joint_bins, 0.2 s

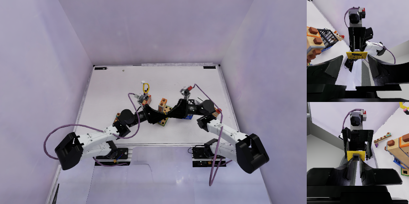R joints 27 62 24 53 -60 69, 153 -44 266, 4 99 12, 56 8 -83, 21. L joints -52 60 23 45 17 -60, 154 -15 261, 36 -92 14, -55 -9 83, 81. Camera -178 27 953, 51 1 -86, 0 -100 -2

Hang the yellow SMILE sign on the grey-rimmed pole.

128 128 128 128 128 128 0 128 128 128 128 128 128 255
